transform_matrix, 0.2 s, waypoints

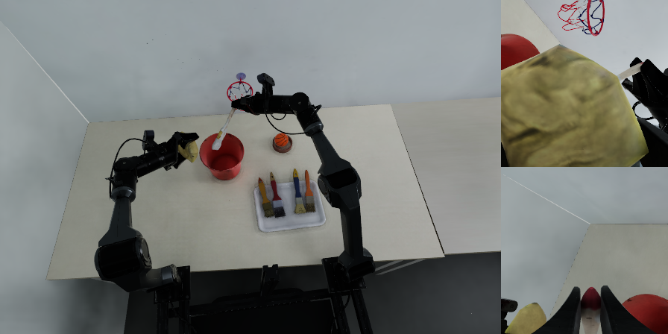R 518 40 325, 35 88 -33, 41 -46 -79, 14. L 385 199 292, 60 -69 -41, 13 -42 90, 85. Camera -118 12 1071, 47 -1 -88, -5 -100 -2
right matrix: 0.843 0.409 0.351 0.518 -0.142 -0.460 0.876 0.040 0.520 -0.788 -0.330 0.325; gripper: 0.014
left matrix: 0.788 0.130 0.602 0.385 0.594 -0.420 -0.686 0.199 0.163 0.898 -0.408 0.292; gripper: 0.085

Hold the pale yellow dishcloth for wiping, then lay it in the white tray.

right matrix: 0.632 0.580 0.514 0.506 0.067 -0.701 0.710 0.100 0.772 -0.415 -0.482 0.313; gripper: 0.000
left matrix: 0.689 0.224 0.690 0.317 0.709 -0.405 -0.577 0.191 0.150 0.886 -0.438 0.321; gripper: 0.070
